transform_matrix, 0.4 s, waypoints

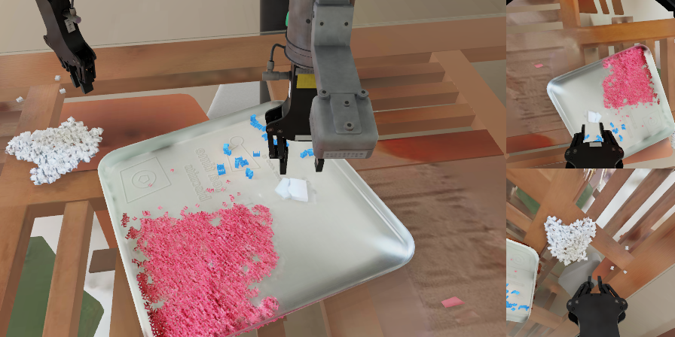R 362 -254 37, 0 0 -100, -52 -85 1, 15. L 465 86 49, 7 -2 -100, 26 -97 3, 35. Camera 828 114 432, -65 -16 -74, -22 98 -1
right matrix: 0.855 -0.519 -0.005 0.362 -0.519 -0.855 -0.004 -0.254 -0.002 0.006 -1.000 0.037; gripper: 0.015
left matrix: 0.964 0.257 0.067 0.465 0.258 -0.966 -0.016 0.086 0.061 0.033 -0.998 0.049; gripper: 0.035

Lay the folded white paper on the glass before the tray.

right matrix: 0.801 -0.598 -0.001 0.351 -0.598 -0.801 -0.002 -0.306 0.001 0.002 -1.000 0.037; gripper: 0.014
left matrix: 0.964 0.257 0.067 0.465 0.259 -0.966 -0.017 0.086 0.060 0.034 -0.998 0.049
